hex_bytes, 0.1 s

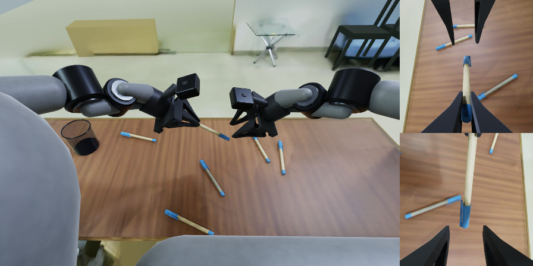R 93 360 366, -65 74 16, -7 -27 96, 35. L -12 329 358, 76 64 15, -2 25 -97, 8. Base. Camera 538, 0 72 70, 100 0 0

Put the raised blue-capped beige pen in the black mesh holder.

6FB80D78988E76F6E19997957C36E87FF7A6828FFF800800800
